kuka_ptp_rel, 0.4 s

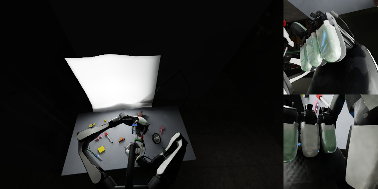R joints -54 -83 16 45 64 142, 245 3 151, 54 -7 -84, -16 -99 -2, 9, tips 44 87 62, 47 56 69, 19 76 -1, 32 72 -13, 47 73 -29. L joints -7 -79 60 -21 48 55, 292 -61 252, -76 -22 -62, 49 -81 -32, 25, tips 15 -96 66, 20 -48 72, 9 -76 -4, 27 -74 -14, 44 -77 -30. Camera -43 -41 1200, 63 -2 -78, -2 -100 1

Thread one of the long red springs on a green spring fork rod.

R: GRIP(0.0)
L: PTP_REL {A1 -5.89, A2 -3.14, A3 3.43, A4 1.91, A5 6.18, A6 -3.67}
L: GRIP(33.9)
L: SET_thumb({thumb_x -0.1, thumb_y -1.0, thumb_z 0.2})
L: SET_index({index_x -0.1, index_y 0.9, index_z 0.3})
